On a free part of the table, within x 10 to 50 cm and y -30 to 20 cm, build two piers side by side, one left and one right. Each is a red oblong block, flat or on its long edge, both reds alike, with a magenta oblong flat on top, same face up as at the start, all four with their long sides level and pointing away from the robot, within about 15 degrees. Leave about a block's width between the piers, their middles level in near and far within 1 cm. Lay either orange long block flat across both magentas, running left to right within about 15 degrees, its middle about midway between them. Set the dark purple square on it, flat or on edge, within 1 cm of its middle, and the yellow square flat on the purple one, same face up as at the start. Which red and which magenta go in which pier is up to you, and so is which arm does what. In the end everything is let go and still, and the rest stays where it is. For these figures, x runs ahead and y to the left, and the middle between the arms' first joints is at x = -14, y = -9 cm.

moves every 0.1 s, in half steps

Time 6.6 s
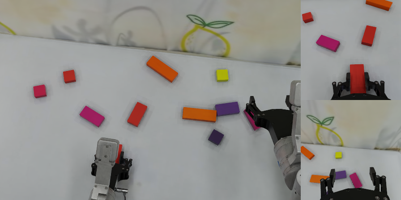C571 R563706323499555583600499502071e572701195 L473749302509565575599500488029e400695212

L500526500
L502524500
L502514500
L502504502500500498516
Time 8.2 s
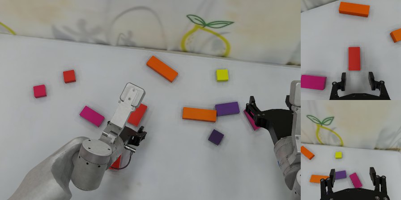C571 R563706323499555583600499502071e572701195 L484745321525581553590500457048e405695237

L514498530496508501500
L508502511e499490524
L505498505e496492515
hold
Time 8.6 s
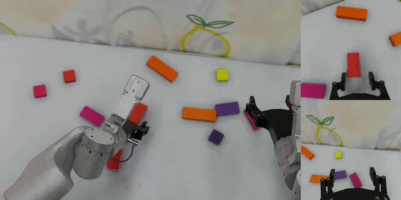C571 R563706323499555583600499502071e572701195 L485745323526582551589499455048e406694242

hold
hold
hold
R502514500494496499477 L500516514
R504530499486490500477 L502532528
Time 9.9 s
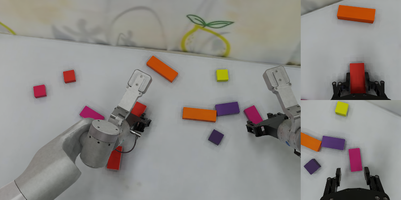C571 R566742321483589541593501536049e598684217 L486754330525582551589500455029e409693246

R514518510485488492500e525456551 L506486497500498500493
R513508508489492492500e522460541 L503478495500498500493e495496505
R513500508493494493500 L504474483500492498490e497502494
R507496505495496497500 L499472478502488500490
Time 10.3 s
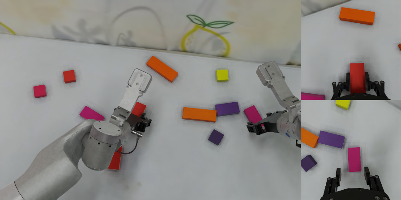C571 R567744322484593533591501542049e601677225 L486750329523582552591501459029e409694245

R507498503 L506480459502484498490
R504500501 L508486444500482498490
R504500499 L510496426498480498490
R504500499e513482504 L508498418500478498490
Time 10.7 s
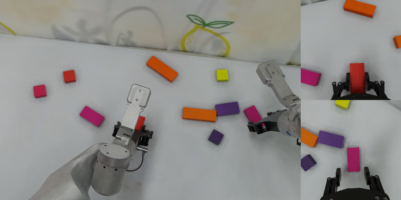C571 R567744322484593532591501542049e602676226 L487747317515581556596501473029e412699236

Re515478504 L511506406498478498490
R508496503 L510510400498476498490
L510514426498484498490
L509516452498492498490e526512440
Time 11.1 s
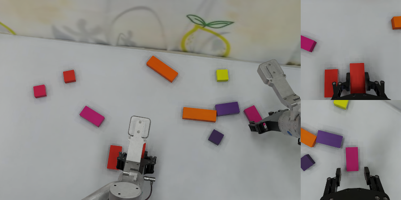C571 R568744322485593532591500543049e603674226 L488749302507581558599501487029e416703223

L503506481e522508458
Re510484503 L504506485
Re508486503
R506500501
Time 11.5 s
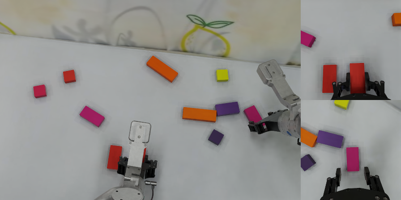C571 R568744322485593532590500543049e604673226 L488750300507582557599500488029e418703219

hold
hold
hold
hold
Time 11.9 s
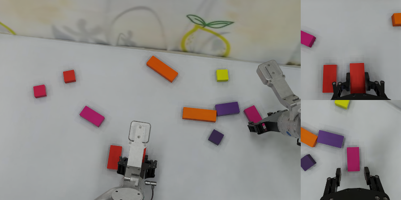C571 R567744322484593532591500543049e604673227 L488749300507582557599500488029e418703219

hold
hold
R499518510 L498512500
R497536521 L498524498
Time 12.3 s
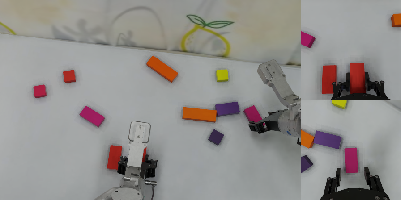C571 R568747324485593532591500542049e603673227 L488750300507581558599499488029e418703218

R489544520 L495526497
R485544520 L497520496e511504478
R488532512 L498512498498500500515e516504473
R489516506e500494512 L499508494496500501515
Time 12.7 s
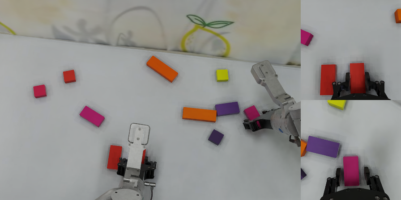C571 R566754327484593532591501542049e600675231 L488753300507582557599500488036e419704216

R494504503500500500472e505486509 L496490501500502500512
R503498504502502498472 L496476503500504500500
R502496502502502500483 L470466518500516500500e475494497
R496496499500500502492 L449462536500526500500e443482512
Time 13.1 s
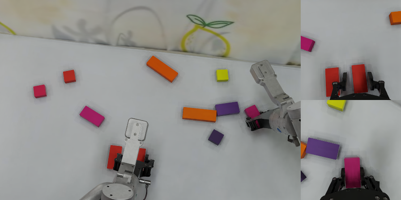C571 R567754327485593533591500541029e601674232 L485748302513582555598499479043e416702216

R494486499500500500492 L430472544502524502500
R492474499500502500492e510484503 L430478550502522502500
R479468495500506502490e508490499 L434486548503520504528
R475466494502508498490 L438488545502518502528e420446548
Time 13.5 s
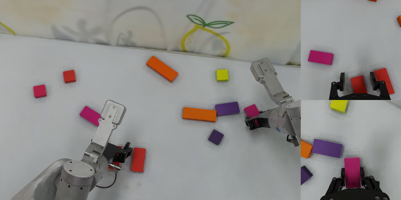C571 R565749326487593533593499537029e602672232 L473745310523582552593498462060e400695223

R466476491502508500490 L441494541500516502518e426442545
R462490487 L441496541503514504505
R464496487499504504490e498502500 L447498536503514504500
R466494489498506502490e501498504 L447500536501512504500
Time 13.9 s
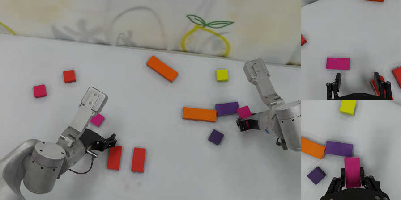C571 R559747324488593533595500532029e600675230 L463744317528582550588499452070e387684230

R473490492502504498490 L450502533500510502500
R467490493502504500490 L454502533502510502500e467456523
R458494486500506502490 L467506521500506502500
R456496486498506502490e497502507 L476506516
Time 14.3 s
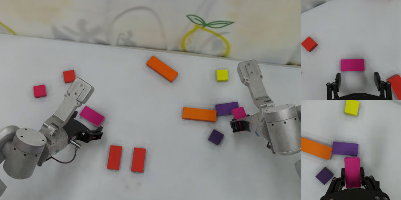C571 R553746322491593534596499527029e598678230 L456744322531582548585499447070e382677233

R451496485499504504490e502492512 L491504507
R466490491502504500490 L494502503
R462490489502506500490
R451496485500506502490
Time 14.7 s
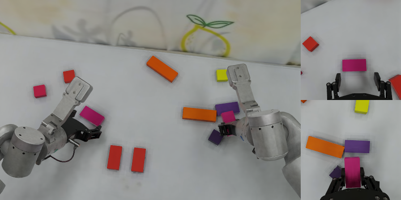C571 R547744320493593535597499522029e597679232 L455745322531582548585499447070e382677233

R445496484500506502490e492498515
R443496482500508502490e495492521
R447490485502506500490
R437490485502508502490
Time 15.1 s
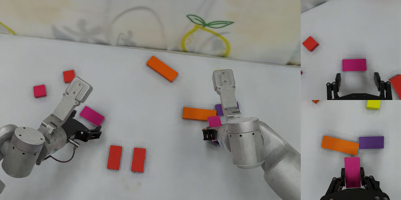C571 R537744317496593536599499515029e594680235 L455745322531582548585500447070e382677233

R428494478500508502490
R423498473498508502490e469514523
R432498477500506502490e477506523
R448494487502504502490
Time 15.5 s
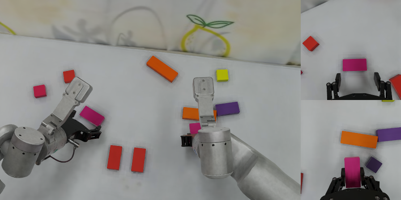C571 R526743312498593536600499508029e589682238 L455745322531582548585500447070e382677233

R454494486
R453496484500504502490
R451500483498504502490e484492529
R447500481498504502490e493468548
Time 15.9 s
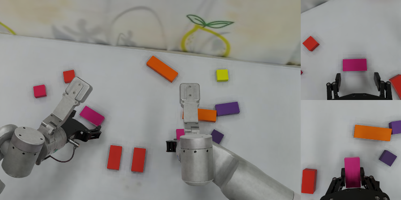C571 R517744308498594535600500503029e585682242 L455745322531582548585500447070e382677233

R454492492502506500490
R450492493504506499490
R446494490504504499490
R441494486502504500490e466444570
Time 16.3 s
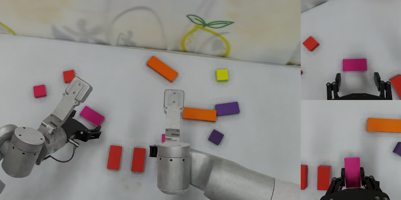C571 R507744305500594535600501497029e581675253 L455745322531582548585500447070e382677233

R435496485502506500490e452442574
R432492492504506497490
R427496486504506499490
R424502479502508500490e424470545
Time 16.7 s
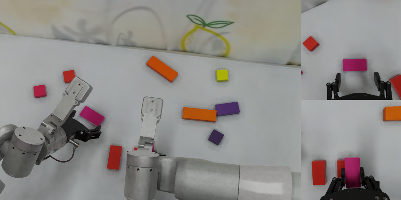C571 R494745301504594535599500489029e570667264 L455745322531582548585500447070e382677233

R443508482e438476533
R459504496502500500490
R481504497
R491502495
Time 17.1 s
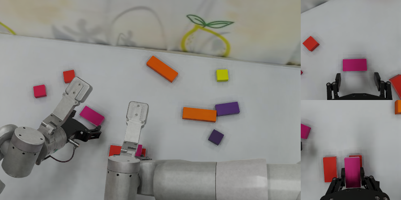C571 R488746300504593536599500488029e562665268 L455745322531582548585500447070e382677233

R495502495
R495502497
R495502497
R495500497
R497500496
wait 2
R508504499 L504516514500502500500
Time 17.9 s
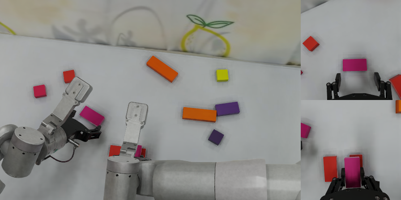C571 R488746299504593535599500488029e562665268 L454746323531582548585500447070e382677234

R516506502 L508532525
R517514504 L516538526
R510520503 L520538525
R506520501e499492504 L514526516
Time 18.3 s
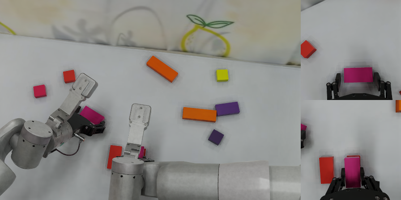C571 R490749299504594535599500488029e563665267 L456753328531582548584500446070e386681237

R506516501e497490507 L509512509
R503504508504500499515 L507504503
R501500506502500500515 L506498499
R503490504502494500511 L504498499500502500481
